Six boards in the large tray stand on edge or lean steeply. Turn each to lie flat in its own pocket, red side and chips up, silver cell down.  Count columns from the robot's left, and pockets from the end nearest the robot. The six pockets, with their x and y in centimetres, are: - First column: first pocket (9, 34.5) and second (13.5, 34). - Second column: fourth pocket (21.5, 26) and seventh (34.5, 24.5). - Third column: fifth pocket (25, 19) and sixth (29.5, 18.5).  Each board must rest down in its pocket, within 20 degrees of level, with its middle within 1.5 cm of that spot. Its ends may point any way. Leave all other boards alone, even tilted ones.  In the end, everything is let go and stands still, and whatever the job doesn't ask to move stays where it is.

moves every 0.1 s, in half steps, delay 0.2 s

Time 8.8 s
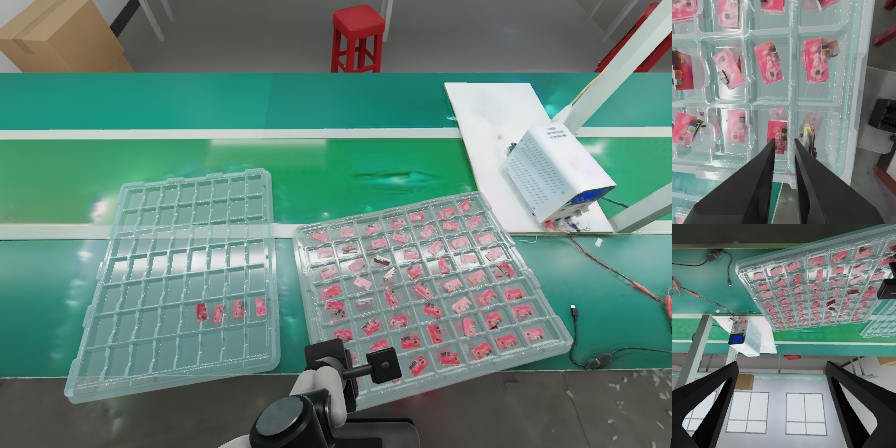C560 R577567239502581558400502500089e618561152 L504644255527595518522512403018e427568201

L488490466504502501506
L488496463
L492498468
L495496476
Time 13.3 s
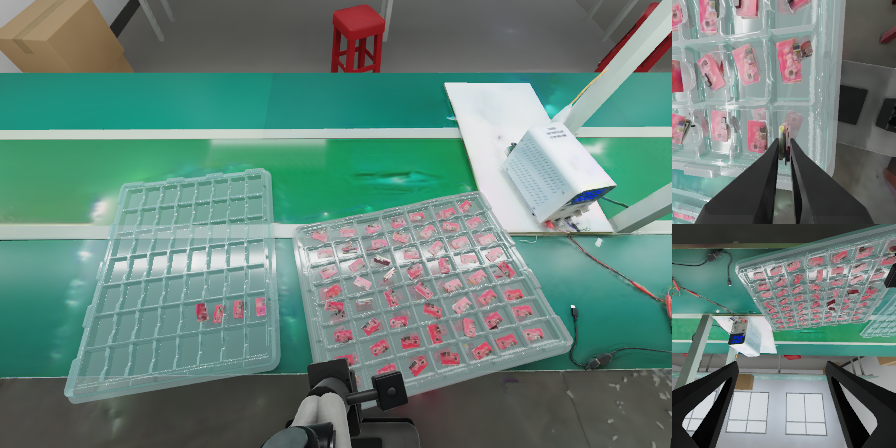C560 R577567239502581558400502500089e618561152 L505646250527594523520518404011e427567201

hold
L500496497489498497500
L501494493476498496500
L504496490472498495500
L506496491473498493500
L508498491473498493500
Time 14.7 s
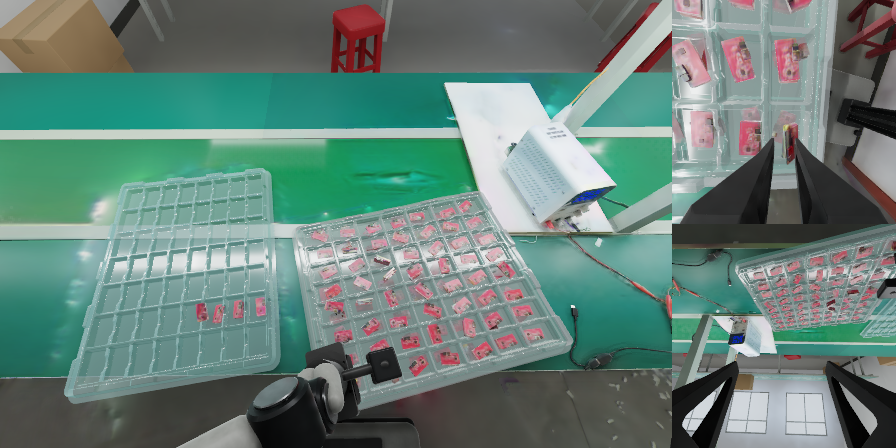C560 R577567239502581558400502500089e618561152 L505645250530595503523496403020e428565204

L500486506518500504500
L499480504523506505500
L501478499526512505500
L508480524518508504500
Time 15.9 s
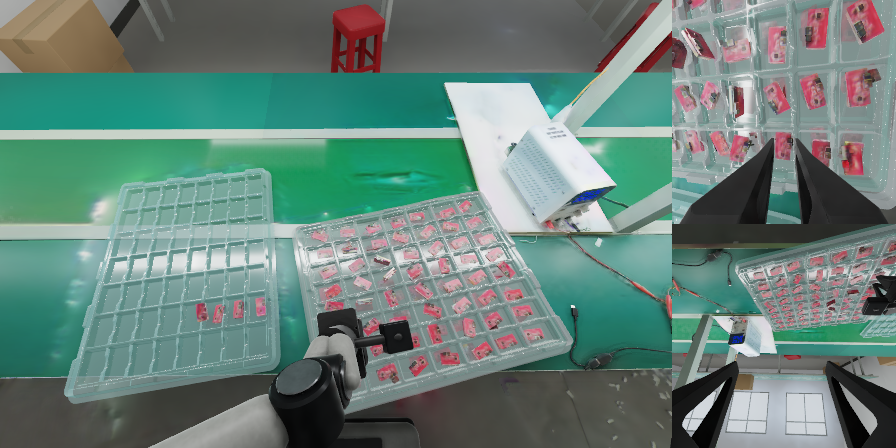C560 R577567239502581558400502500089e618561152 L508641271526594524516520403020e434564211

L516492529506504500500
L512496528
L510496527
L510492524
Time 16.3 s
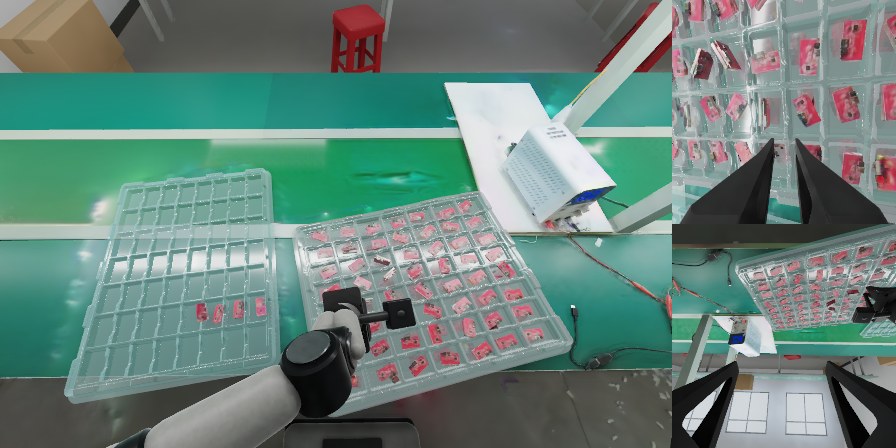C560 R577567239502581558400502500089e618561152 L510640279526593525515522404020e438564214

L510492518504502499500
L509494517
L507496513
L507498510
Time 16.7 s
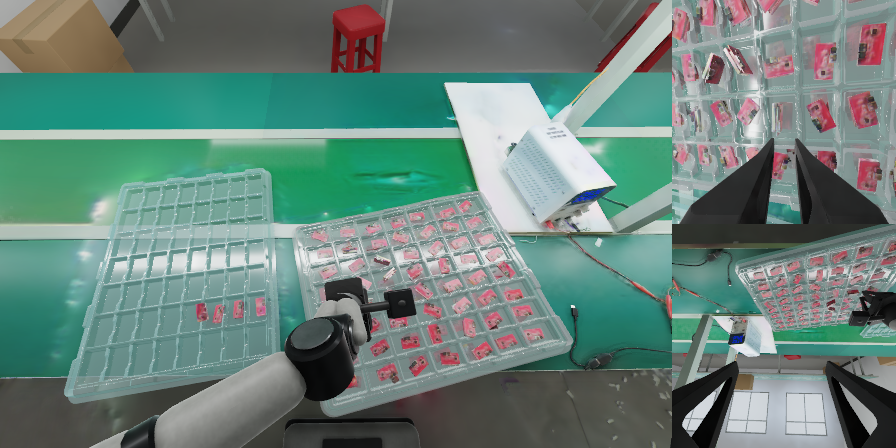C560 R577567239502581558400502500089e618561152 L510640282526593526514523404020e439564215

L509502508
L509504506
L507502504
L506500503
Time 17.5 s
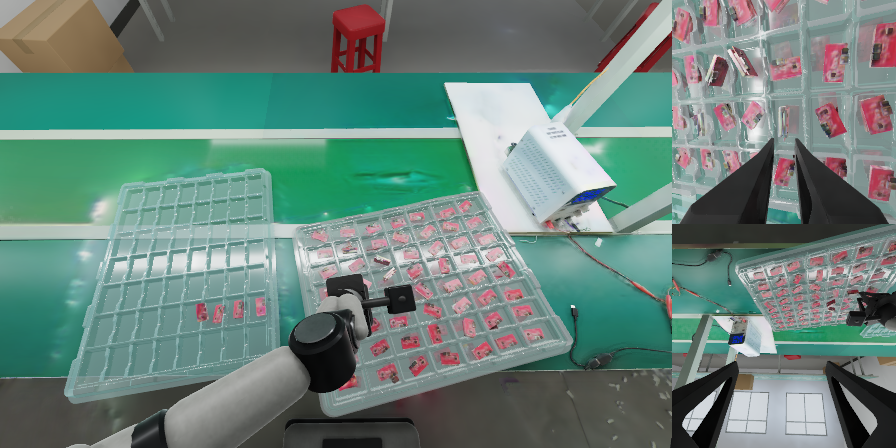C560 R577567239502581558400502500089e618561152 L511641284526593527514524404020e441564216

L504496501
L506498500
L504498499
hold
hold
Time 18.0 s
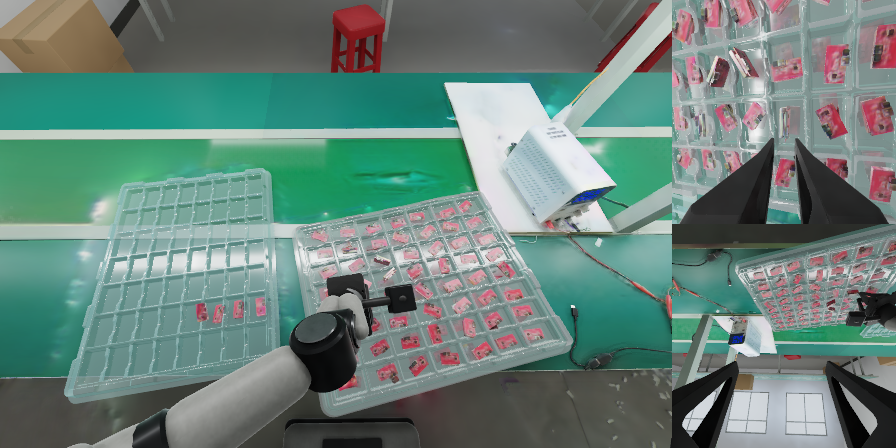C560 R577567239502581558400502500089e618561152 L511641284526593527514524404020e441565216

hold
L503502503
L507504504
L510506504
L506510503
L503508503
L503508503
L501510504
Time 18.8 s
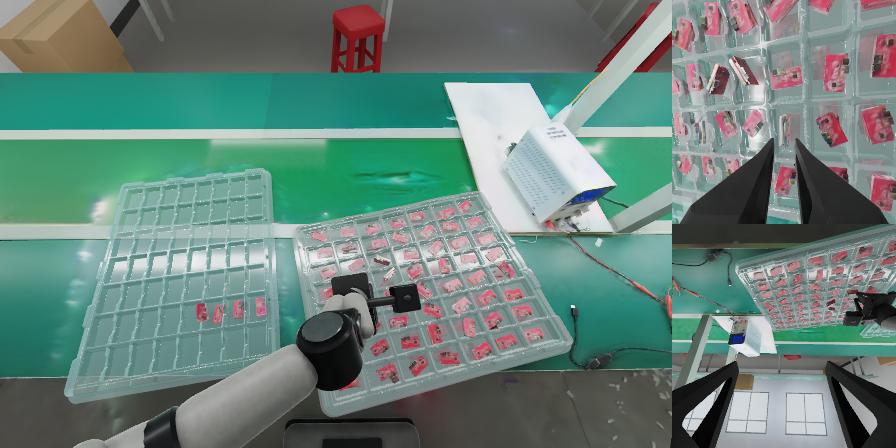C560 R577567239502581558400502500089e618561152 L514642284527592527514524404020e443566217

L501512504
L501512504
L501512504
L501512504
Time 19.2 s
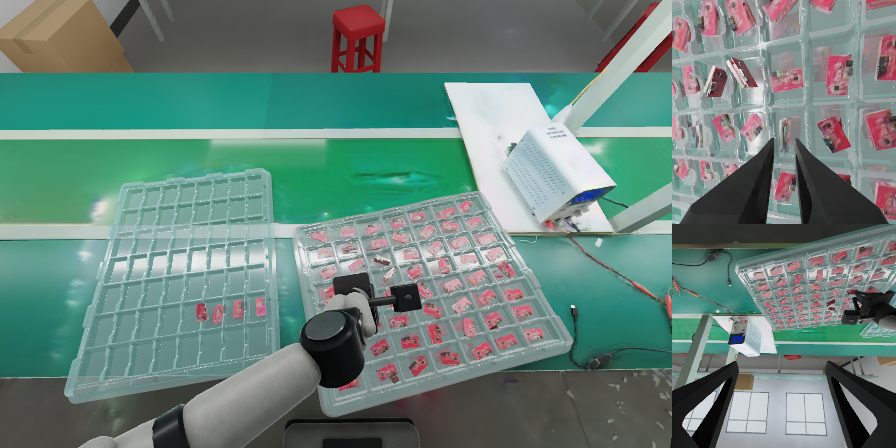C560 R577567239502581558400502500089e618561152 L514644285527592527514524404020e444566217

L500510503
L499506501501500501495
L499504501501500501495
L497504500500500500492
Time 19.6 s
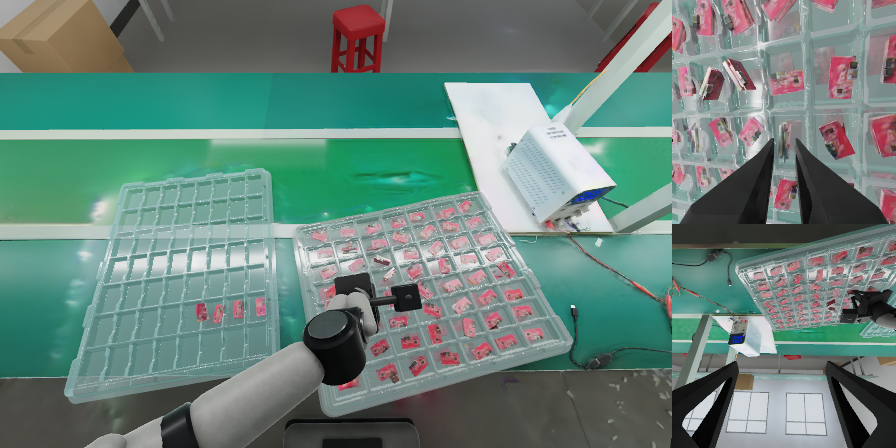C560 R577567239502581558400502500089e618561152 L515645285527592527514525404019e445567217

L497504500500498500494
L497504500499498501495
L497504500
L497504500
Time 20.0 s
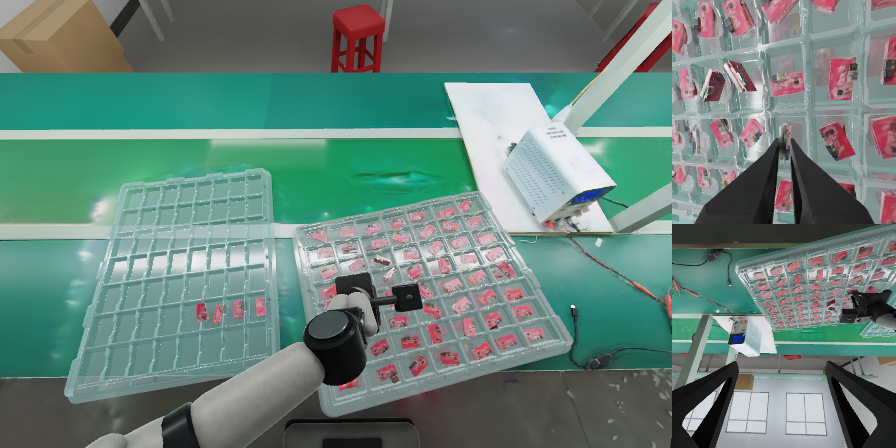C560 R577567239502581558400502500089e618561152 L515645286527592528514525404010e445567217

L494502500
L494502500
L494502500
L496502501
L497502500
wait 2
L500498497486498497500
L501494496472494495500
L503494491465494494500
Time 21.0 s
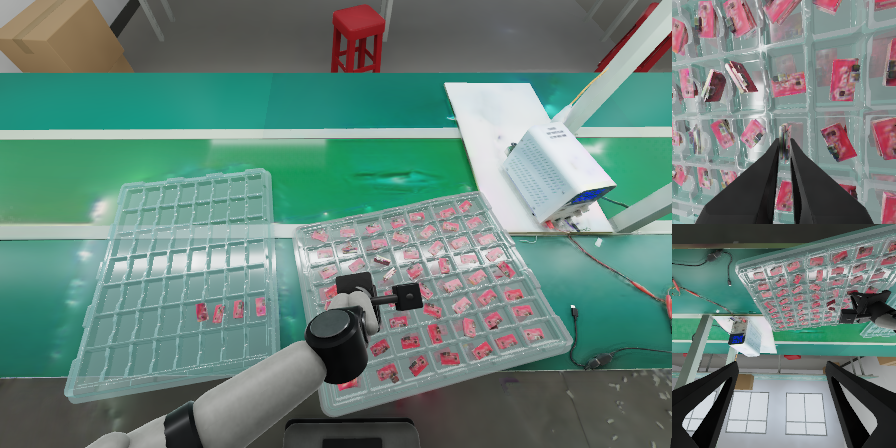C560 R577567239502581558400502500089e618561152 L515645286527593525514522403010e446567218

L507494493465496494500
L513494493463496492500
L514494494464496491500
L515496493466498489500
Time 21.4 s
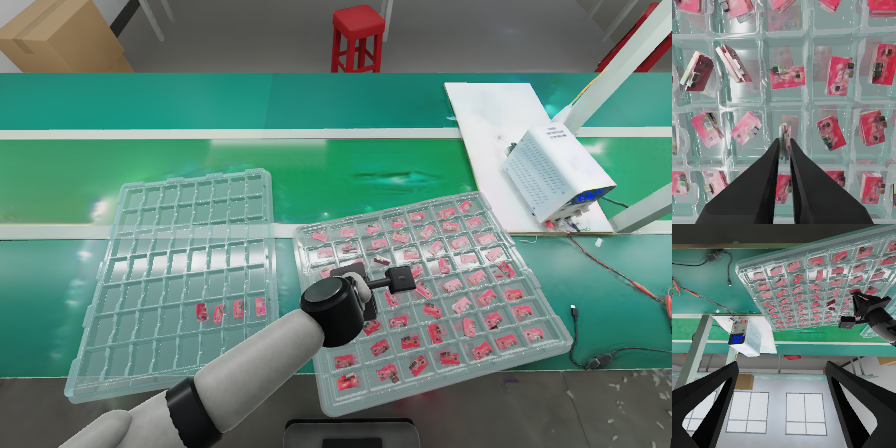C560 R577567239502581558400502500089e618561152 L513645285529596502520495402010e450564222

L515498493466498489500
L514496497480500492506
L514494503496502496506
L510494507514504500508
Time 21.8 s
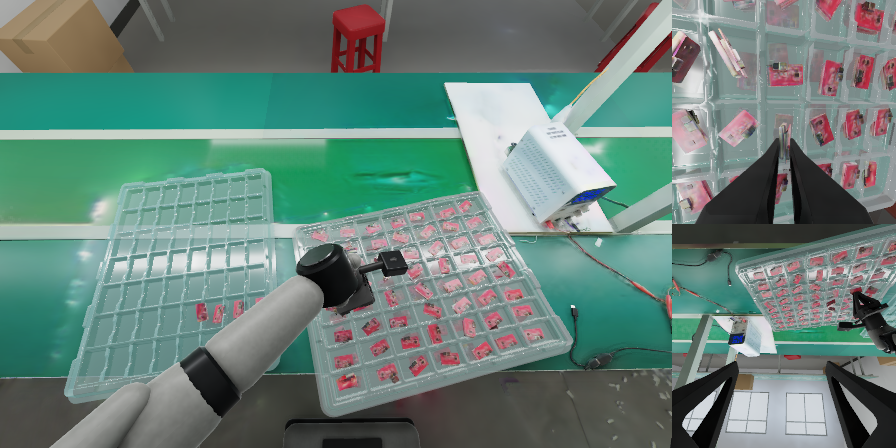C560 R577567239502581558400502500089e618561152 L513645285535592483524473407013e455562225

L506498508527504504505
L503496508533502506500
L497500503530500507500
L499492504530502507500
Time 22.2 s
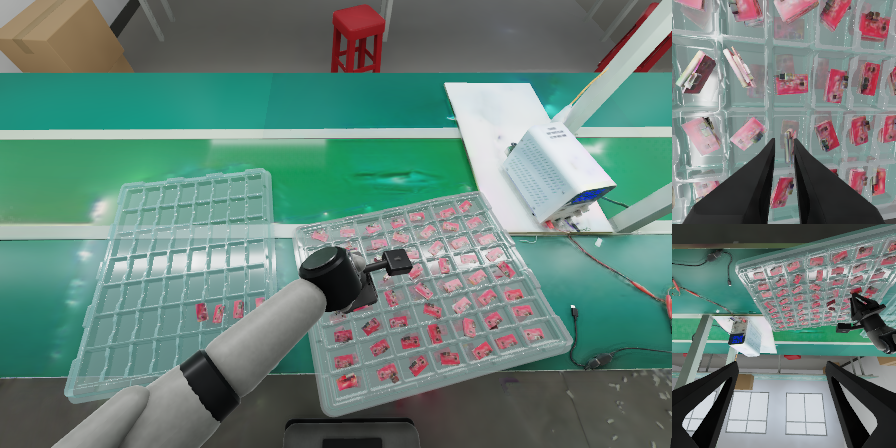C560 R577567239502581558400502500089e618561152 L514644287532595497524489404018e453563224

L501486504531502508500
L503482506526494502500
L503482503520484497500
L519486507520476494500
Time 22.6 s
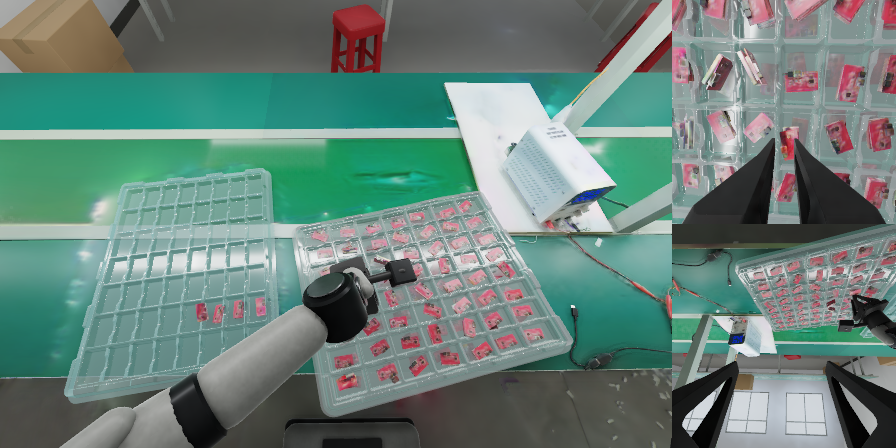C560 R577567239502581558400502500089e618561152 L514642288527595516525509404018e449567220

L538484515524472492500
L555486517522474491505
L562486513518480490505
L548484516517484491500
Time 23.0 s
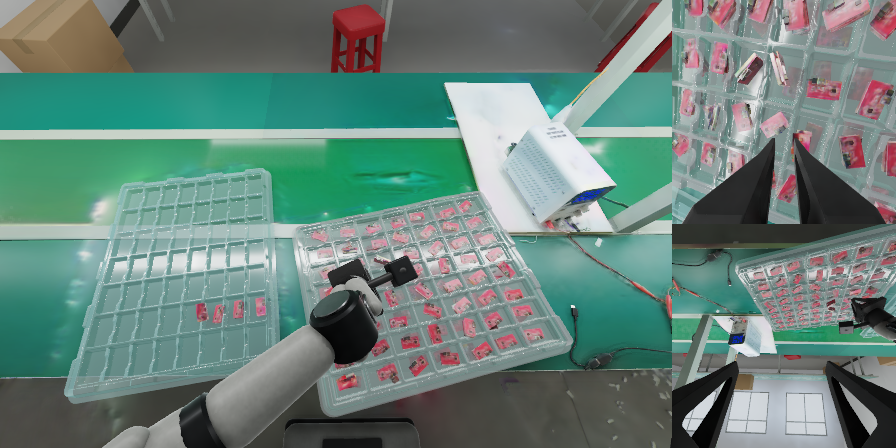C560 R577567239502581558400502500089e618561152 L516642291523591535544522413020e450574217

L528486511510492496500
L527486509510492496500
L526486514513488496500
L527490512514486494500
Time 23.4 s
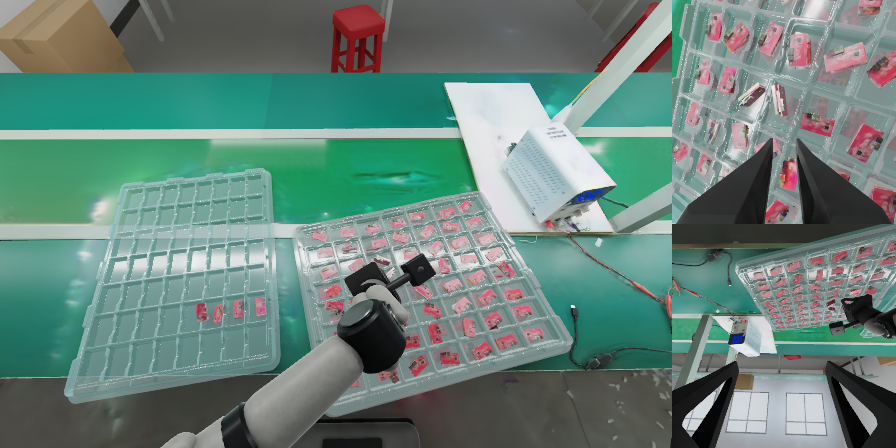C560 R577567239502581558400502500089e618561152 L522640294522586545554528421022e457582214

L524492507510490496500
L519490507508492497500
L514488508507494496500
L510494510504498496500
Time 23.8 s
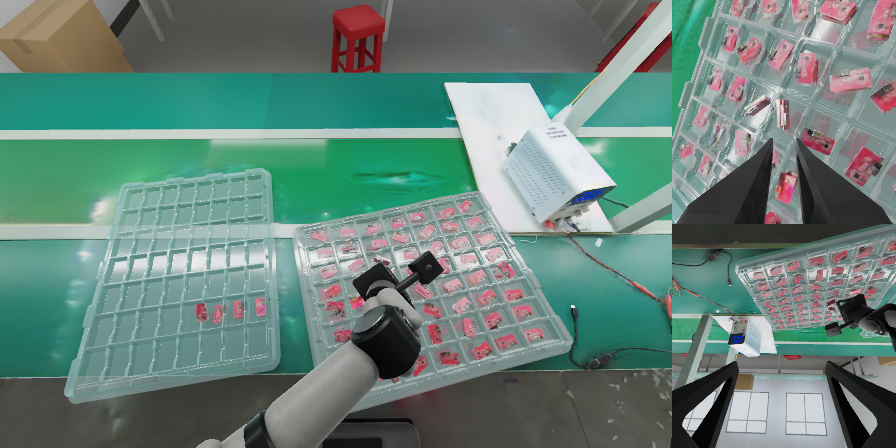C560 R577567239502581558400502500089e618561152 L526640295520583552560531426022e461586213

L507498510
L509498511
L512494511
L510492507
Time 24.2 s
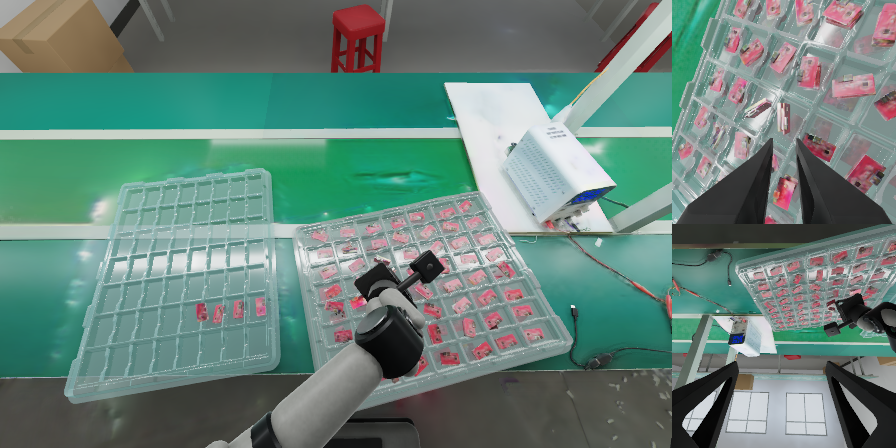C560 R577567239502581558400502500089e618561152 L526641295519583552561531427022e462587212

L509490506
L509488506
L507488507
L507488507
L507490504
L504494501
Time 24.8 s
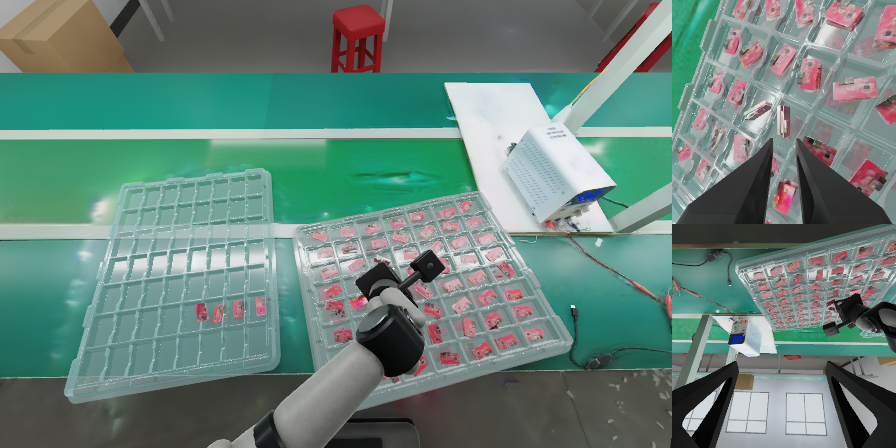C560 R577567239502581558400502500089e618561152 L526641296520583552561531427022e463587213

L504496501
hold
L504500504
L504502507
L504504510
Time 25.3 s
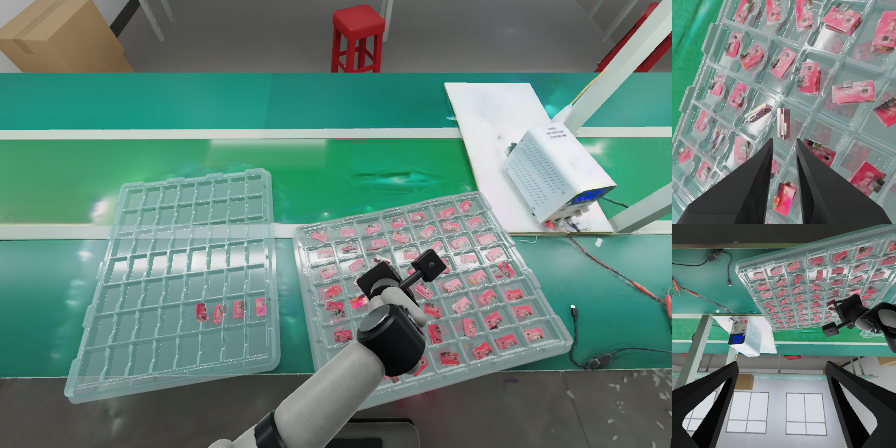C560 R577567239502581558400502500089e618561152 L528641296521582553561531427022e463587213

L500508508500498503500
L500508508
L503506508
L502504510
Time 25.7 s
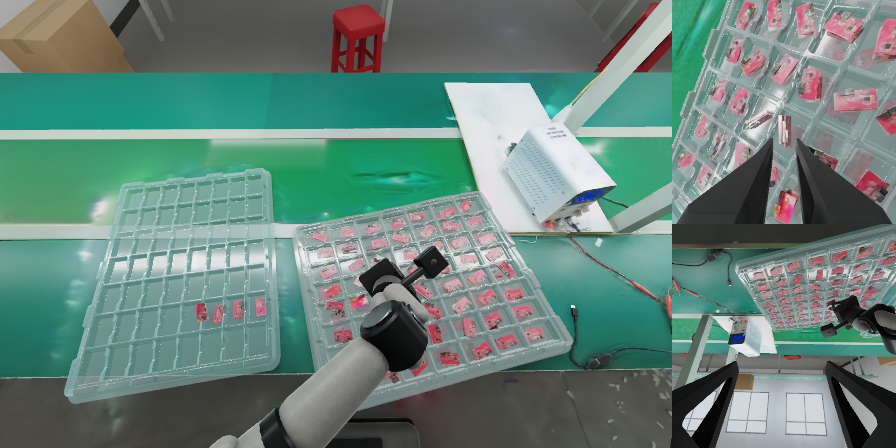C560 R577567239502581558400502500089e618561152 L529642298521582553561532427022e465586214

L499506507
L500510506
L500514506
L500512506
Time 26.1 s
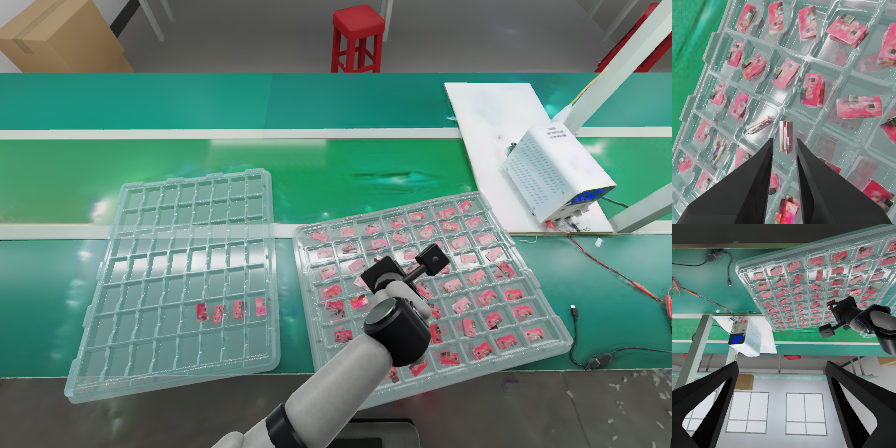C560 R577567239502581558400502500089e618561152 L529642299520582553561532427022e466586214

L499508504
L499508504
L499510504
L499510504
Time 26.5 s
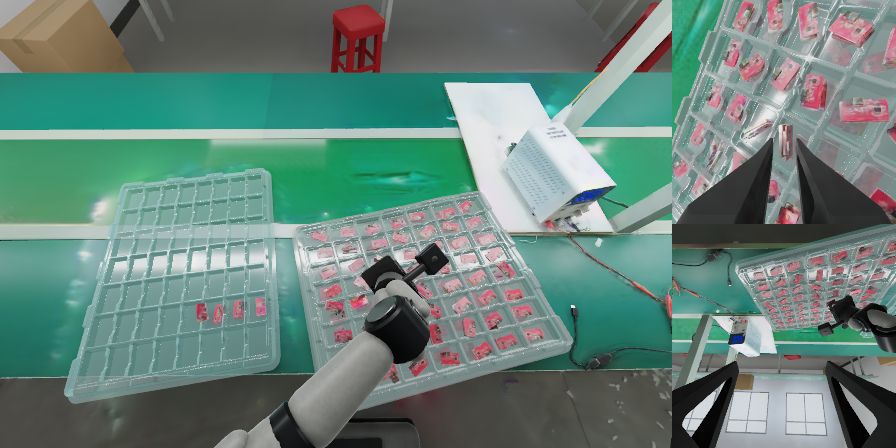C560 R577567239502581558400502500089e618561152 L530644300520582553561532427022e468586215

L499506504500498500495
L499504501500498500495
L497504500500498500492
L497504500499500501492
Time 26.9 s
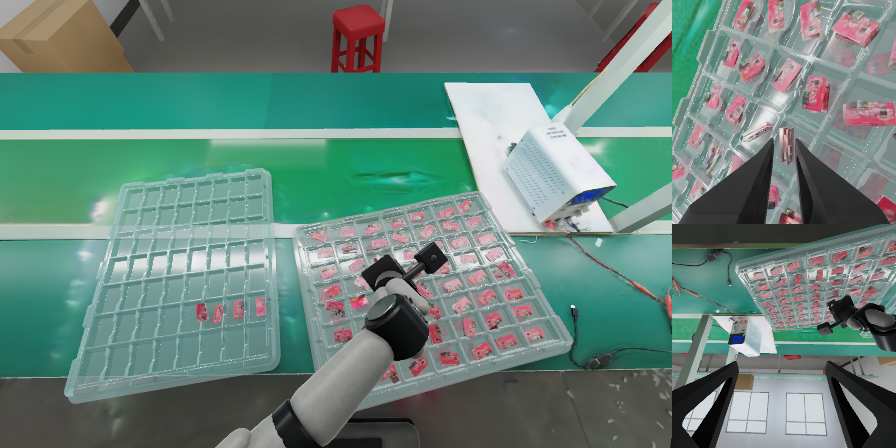C560 R577567239502581558400502500089e618561152 L530644301520582553561532428018e468586215

L496504499499500501494
L497506497
L497504497
L497504497
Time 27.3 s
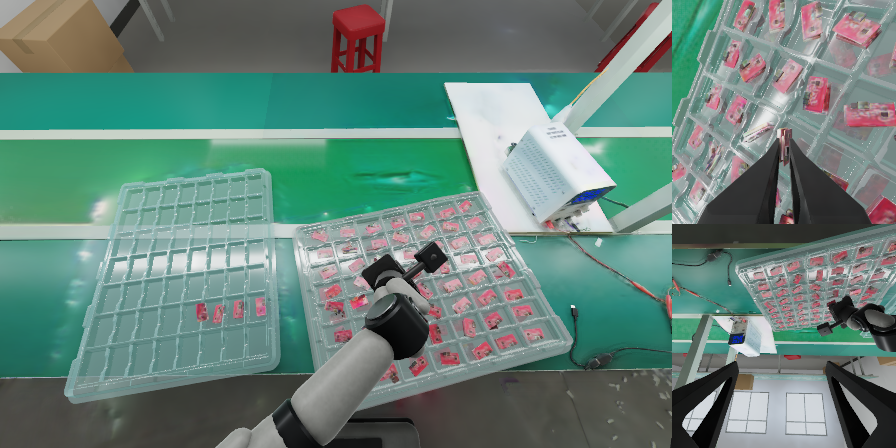C560 R577567239502581558400502500089e618561152 L530644301520582553561532428009e468586215

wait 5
L496494493500500500514
L491488486500500500514
L485472478500500500509
L488462472
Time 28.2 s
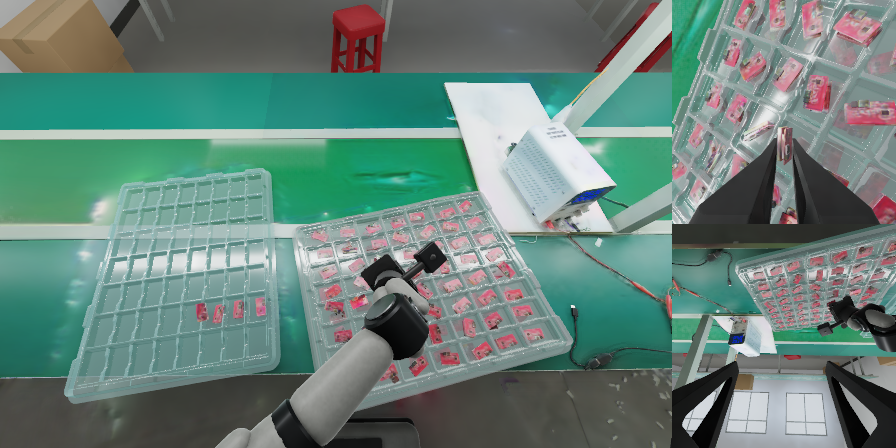C560 R577567239502581558400502500089e618561152 L528642300520582553562532428022e466586214

L495478485
L500498500
L503506506
L506504506
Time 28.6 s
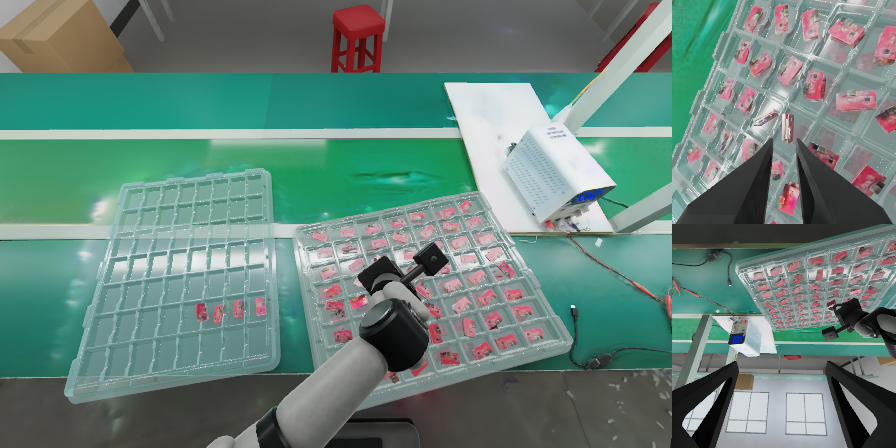C560 R577567239502581558400502500089e618561152 L527640298519583553562532428022e464586213

L507498504
L509494503
L506494503
L504494501
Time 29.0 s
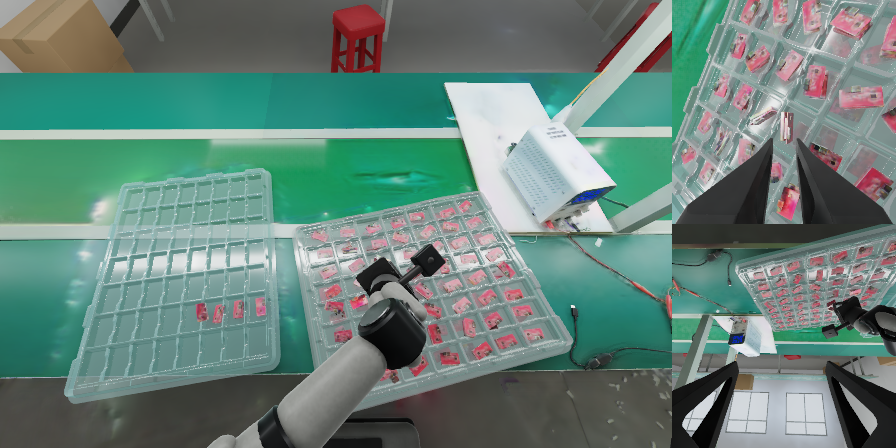C560 R577567239502581558400502500089e618561152 L527641298519583553562531428022e464586214

L504496501
L504496501
L504496501
L503496500
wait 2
L499504501
L497508503
L499510501500502500500
L497514500500504500500
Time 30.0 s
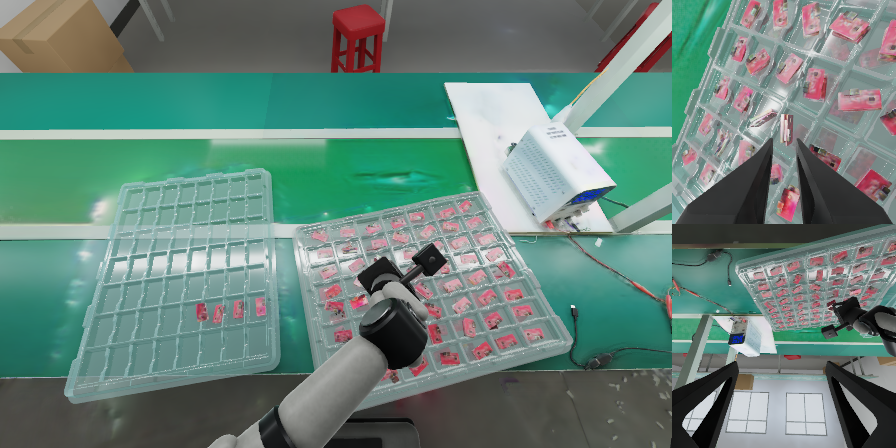C560 R577567239502581558400502500089e618561152 L527641298520582553562532428022e464586214

L494514500
L493512499
L494514500
L500514503
